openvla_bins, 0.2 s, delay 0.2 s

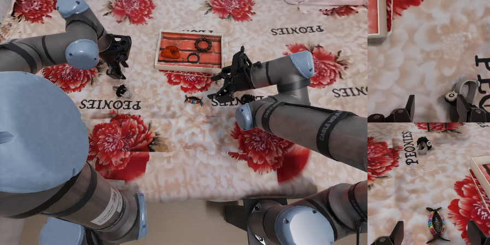R 103 -133 711, -75 9 65, 23 -90 38, 80. L -250 -214 779, 15 31 94, -10 95 -30, 56. Camera 737, 1 -39 -92

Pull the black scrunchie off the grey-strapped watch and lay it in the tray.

128 128 128 128 128 128 233 124 130 127 127 128 133 162
